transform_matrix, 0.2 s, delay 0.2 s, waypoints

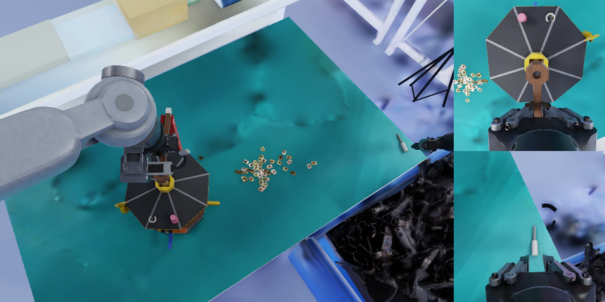R 539 -605 63, 40 2 -92, 5 -100 0, 23. L 501 114 257, 26 -3 -97, 12 99 0, 12. Camera 167 11 906, 45 -5 -89, -12 -99 0
right matrix: 0.915 0.051 0.400 0.539 0.046 -0.999 0.023 -0.605 0.400 -0.003 -0.916 0.063; gripper: 0.023
left matrix: -0.959 0.118 0.258 0.501 0.113 0.993 -0.032 0.114 -0.260 -0.002 -0.966 0.257; gripper: 0.012

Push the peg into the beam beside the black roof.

right matrix: 0.916 0.049 0.399 0.539 0.045 -0.999 0.020 -0.605 0.399 0.000 -0.917 0.062; gripper: 0.024
left matrix: -0.953 0.110 0.281 0.509 0.106 0.994 -0.031 0.118 -0.283 0.000 -0.959 0.255; gripper: 0.000
